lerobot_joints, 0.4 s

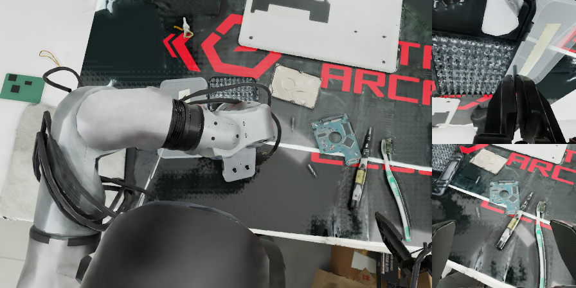R joints 10 -36 -66 -48 16 73 84, 173 -268 169, 73 38 -57, 41 -91 -7, 82. L joints -120 22 -112 -2 -6 24 -73, 284 27 81, 26 32 -91, -41 89 20, 3. Camera 106 -5 692, 22 4 -98, 17 -99 0
{"right_j1.pos": 10.1, "right_j2.pos": -36.0, "right_j3.pos": -66.2, "right_j4.pos": -48.5, "right_j5.pos": 16.0, "right_j6.pos": 72.7, "right_j7.pos": 84.3, "right_grip.pos": 100, "left_j1.pos": -120.2, "left_j2.pos": 22.1, "left_j3.pos": -112.5, "left_j4.pos": -2.4, "left_j5.pos": -6.3, "left_j6.pos": 24.4, "left_j7.pos": -73.4, "left_grip.pos": 4}

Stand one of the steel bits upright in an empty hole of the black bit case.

{"right_j1.pos": 10.1, "right_j2.pos": -36.0, "right_j3.pos": -66.2, "right_j4.pos": -48.5, "right_j5.pos": 16.0, "right_j6.pos": 72.7, "right_j7.pos": 84.3, "right_grip.pos": 100, "left_j1.pos": -118.7, "left_j2.pos": 21.7, "left_j3.pos": -113.6, "left_j4.pos": -0.4, "left_j5.pos": -5.7, "left_j6.pos": 23.2, "left_j7.pos": -72.1, "left_grip.pos": 0}
